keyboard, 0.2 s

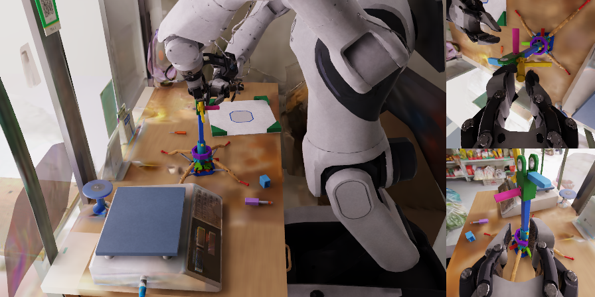R -40 609 1120, -25 9 -96, -97 0 25, 26. L -65 521 999, 15 86 48, 18 45 -87, 12. Camera 825, 0 58 82, 100 0 0

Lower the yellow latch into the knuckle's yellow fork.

L> d1 f4 s7 i8 j2 x12
